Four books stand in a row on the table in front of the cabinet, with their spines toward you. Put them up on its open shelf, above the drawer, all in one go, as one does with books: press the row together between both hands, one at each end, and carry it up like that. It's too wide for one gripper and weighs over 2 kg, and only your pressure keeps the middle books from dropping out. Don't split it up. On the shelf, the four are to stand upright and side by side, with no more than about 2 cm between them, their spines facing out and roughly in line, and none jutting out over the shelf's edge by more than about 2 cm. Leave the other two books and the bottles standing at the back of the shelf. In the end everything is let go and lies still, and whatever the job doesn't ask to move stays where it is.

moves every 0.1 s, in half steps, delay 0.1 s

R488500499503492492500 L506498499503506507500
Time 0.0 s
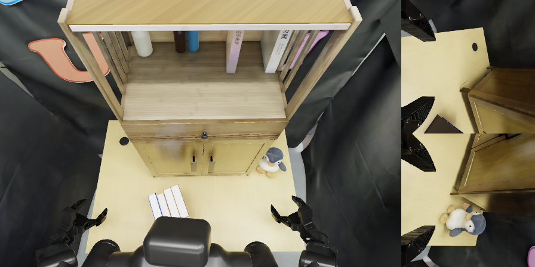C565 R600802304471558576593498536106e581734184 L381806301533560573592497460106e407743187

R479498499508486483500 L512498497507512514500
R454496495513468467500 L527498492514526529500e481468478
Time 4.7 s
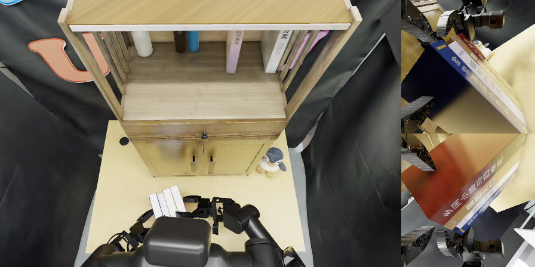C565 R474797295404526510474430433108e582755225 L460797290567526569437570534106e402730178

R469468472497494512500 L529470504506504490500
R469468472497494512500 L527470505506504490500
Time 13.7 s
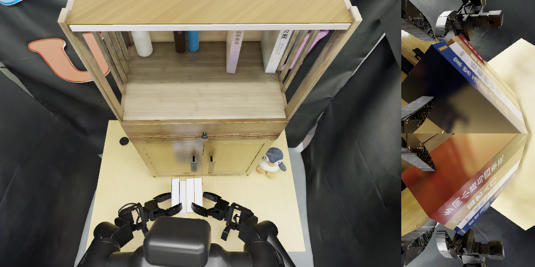C565 R495788303414527543452431446108e590744206 L481788302587527542452570554106e389746205

R465456481501494515500 L537454485503506483500
R465456481501494515500 L535454486503506483500
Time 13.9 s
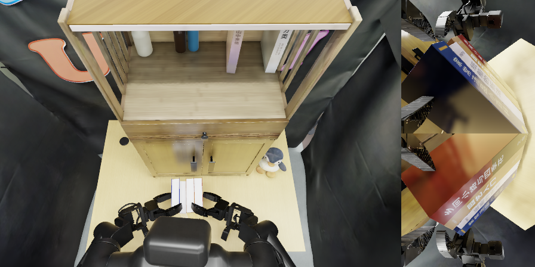C565 R495788303414527543452431447108e590744206 L481788302587527542452570554106e389746205

R465454481501492517500 L535454486503506483500
R463454482501492517500 L536454483501508484500
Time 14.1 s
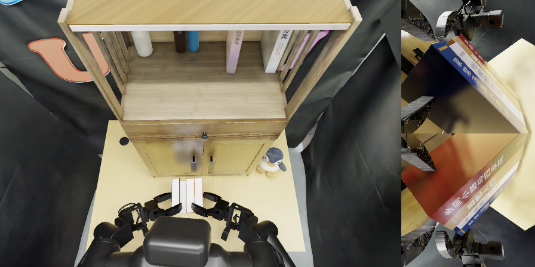C565 R495788303414527543452431447108e590744206 L481788302587527542453570554106e389746205

R463454482501492517500 L536454483501508484500
R465456481501492515500 L534454484501506484500
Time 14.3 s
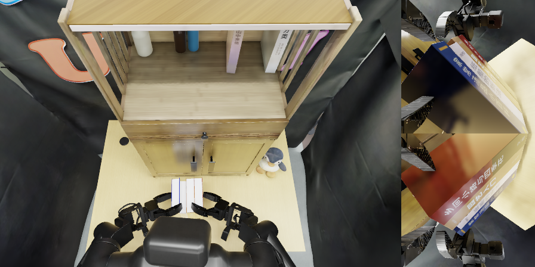C565 R495788304414527543452431447108e590744206 L481788302587527542453570554106e389746205

R464456479501492515500 L535452486503506483500
R464456479501494515500 L535452486503506483500
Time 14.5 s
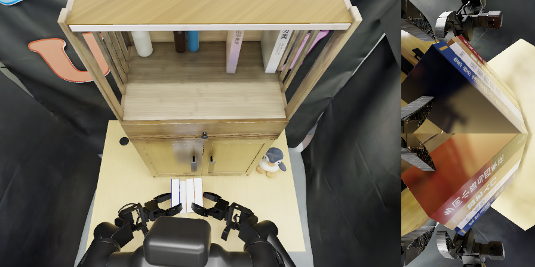C565 R495788304414527543452431447108e590744206 L481789302587527542453570554106e389746205

R464454479501494517500 L536452487503506483500
R464454479501492517500 L535454486501506484500
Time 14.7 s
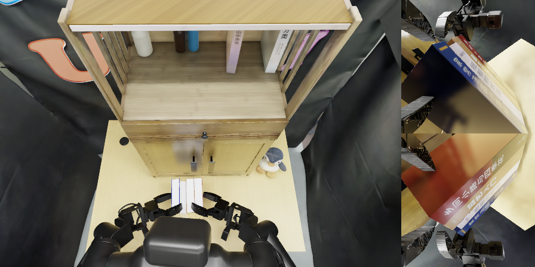C565 R495788303414527543452431447108e590744206 L481788302587527542453570554106e389746205

R463454482501492515500 L535454486501506484500
R463456482501492515500 L535454486504506485500
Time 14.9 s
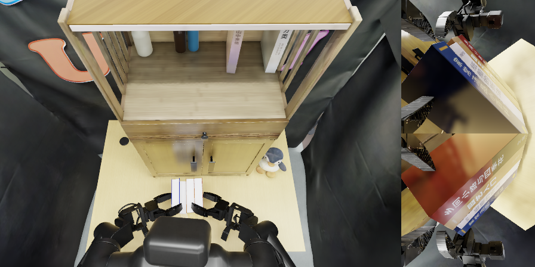C565 R495788303414527543452430447108e590744206 L481789302587527542453570554106e389746205

R465456481501492517500 L535452486503506483500
R464454479501492517500 L535452486503508483500
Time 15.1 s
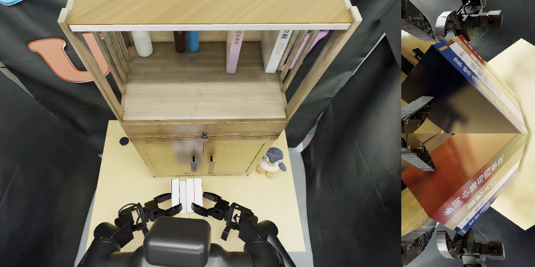C565 R495788304414527543452430447108e590744206 L481789302587527542452570554106e389746205

R464456479501494515500 L535452486501508484500
R464456479501494515500 L535452486501508484500
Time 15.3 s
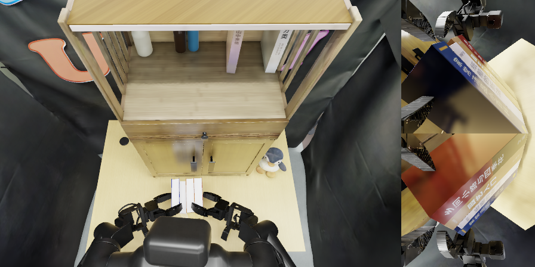C565 R495788304414527543452430447108e590744206 L481789302587527542453570554106e389746205

R464454479501492515500 L536452487503506483500
R463452482501492517500 L534450488504506485500
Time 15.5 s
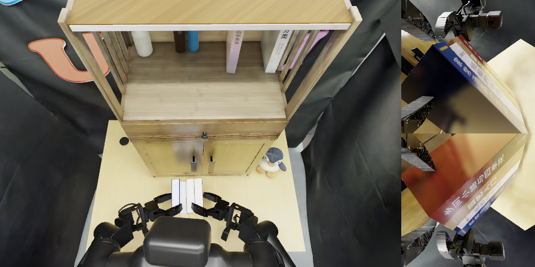C565 R496789303414527543451430447108e590744206 L481789302587527541453570553106e389746205

R463454482503492516500 L534452488504506485500
R462454480503492516500 L535452486504506485500
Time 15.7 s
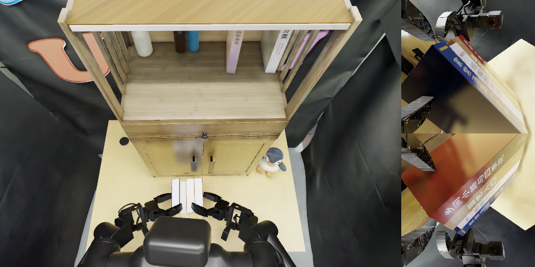C565 R496788303414527543452430447108e590744206 L481789302587527542453570554106e389746205

R462454480501492517500 L535452486503506483500
R464456479501492515500 L535454486501506484500
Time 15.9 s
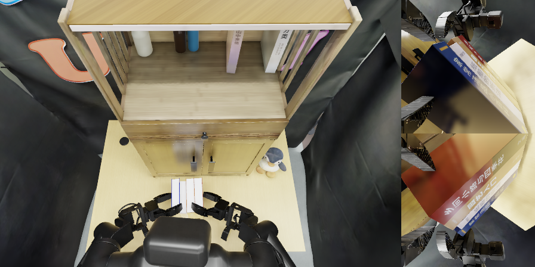C565 R495788304414527543452431447108e590744206 L481788302587527542453570554106e389746205

R464456479501492515500 L535454486501508484500
R464456479501492515500 L535454486501508484500
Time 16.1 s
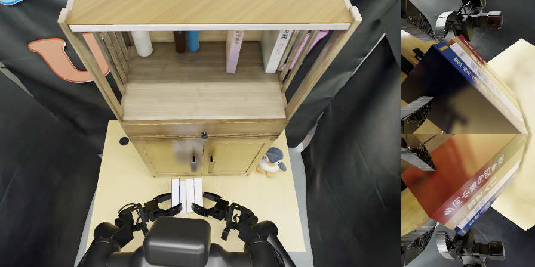C565 R495788304414527543452431447108e590744206 L481789302587527542453570554106e389746205

R462454480501492517500 L534452488503506483500
R462454480501492517500 L534452488503506483500
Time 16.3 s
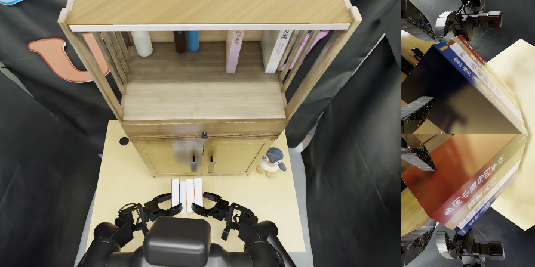C565 R495788303414527543452431447108e590744206 L481789302587527541453570554106e389746205

R462454480501492517500 L533452486503506483500
R464456479501492515500 L535454486503506483500
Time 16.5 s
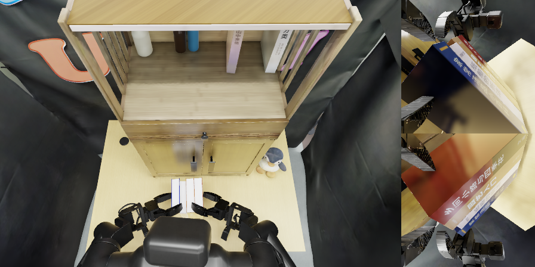C565 R495788304414527543452431446108e590744206 L481788302587527542453570554106e389746205

R464456479501492515500 L535454486503506483500
R464456479501492515500 L535454486501506484500
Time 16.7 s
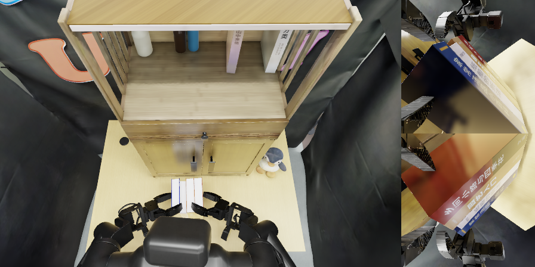C565 R495788304414527543452431446108e590744206 L481788302587527542453570554106e389746205

R464456479501494517500 L535454486502506486500
R464444479501492517500 L535442486502506486500
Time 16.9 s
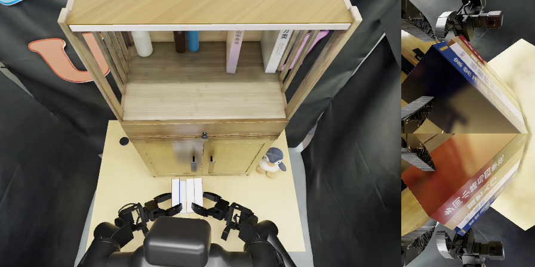C565 R495788304414527543452431447108e590744206 L481788302587527542453570554106e389746205

R462432480501492515500 L536430487503506483500
R463402482501492515500 L536400487503508483500
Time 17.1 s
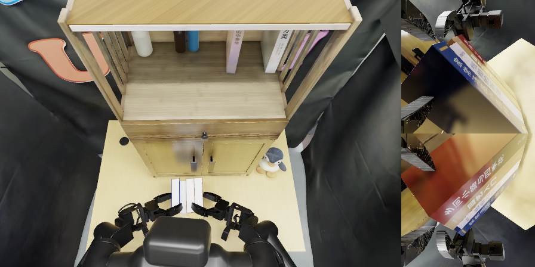C565 R496787304414527543452430447108e590744206 L481788302587528542452570553106e389745205

R465378481501490517500 L536376487503510483500
R466356480503488516500 L536352487504512485500
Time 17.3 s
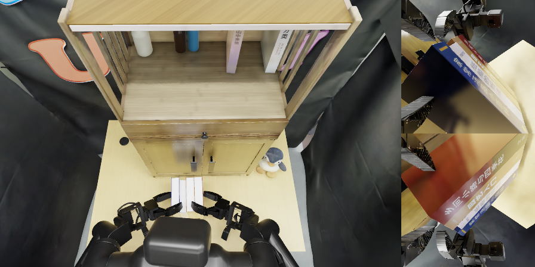C565 R496782304414527543451430448108e592743207 L481782302587528542452570553106e388745205

R467346478502488514500 L535342486504512485500
R467340476504488514500 L535336486506512484500
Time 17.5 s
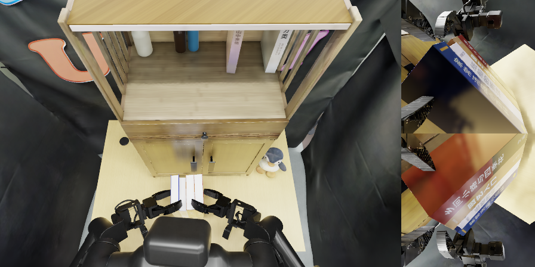C565 R496772305414528543452430448108e595741208 L482772303587528541452571552106e386744207

R468342473504488514500 L532340483507512486500e466490545
R469346468504488514500 L529342477507512486500e459484550
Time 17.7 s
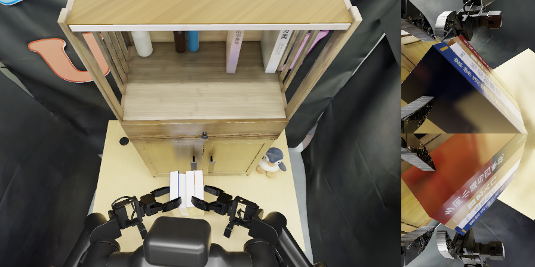C565 R496760306414528543451430448108e598738211 L482761304587528541453571553106e383743211

R471350467503486512500 L527346474505512487500
R473354466503486512500 L525352473504512489500
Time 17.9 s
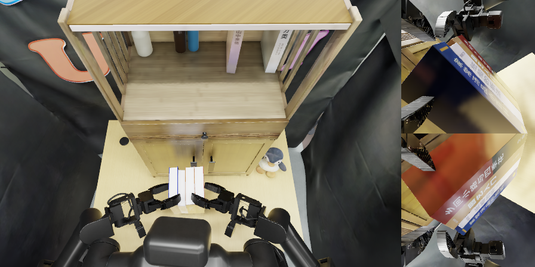C565 R496749306414527543452429448108e602736215 L482749305587527541453571553106e378741216

R475358465504486509500 L523354474504510489500
R478360466504488509500 L520356473504510489500
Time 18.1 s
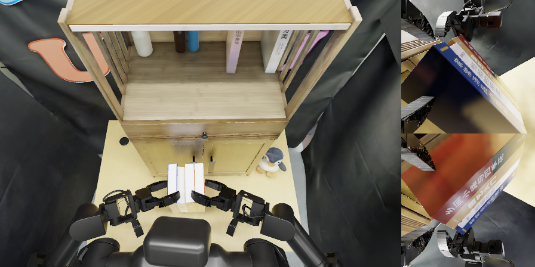C565 R496737306413527542453429448108e606732220 L482737305587527540453571553106e374738222

R478364466503490507500 L519360474505510491500
R478368468503490507500 L517364474506510493500e464452570
